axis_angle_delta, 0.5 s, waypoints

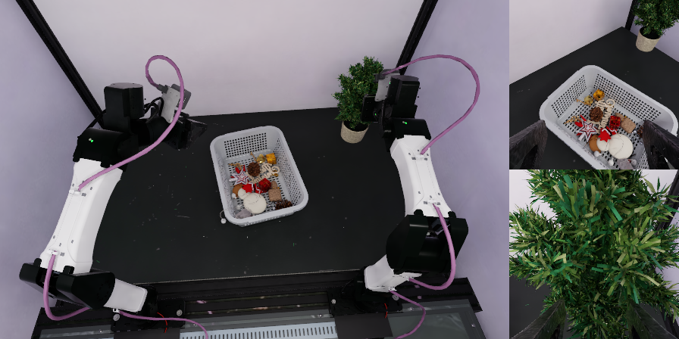R 465 -369 336, 89 -9 -45, -10 -100 0, 41. L 359 122 401, 61 -63 -48, -68 -73 10, 65. Camera -155 -9 927, 57 -1 -82, -6 -100 -3

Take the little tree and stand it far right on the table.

right position: 0.5 0.0 0.0; rotation: -0.10 -0.92 0.38 0.8; gripper: 0.0
left position: 0.1 0.0 0.2; rotation: -0.27 -0.96 0.05 0.6; gripper: 6.6
